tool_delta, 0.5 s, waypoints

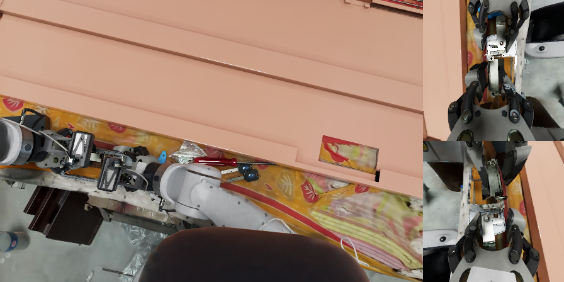R -225 857 156, -83 46 32, 26 -20 95, 55. L -281 814 163, 56 83 5, -17 17 -97, 22. Camera 903, 0 97 24, 100 0 0

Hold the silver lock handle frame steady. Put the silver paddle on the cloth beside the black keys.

R505500494500499501520 L508498490504500501478
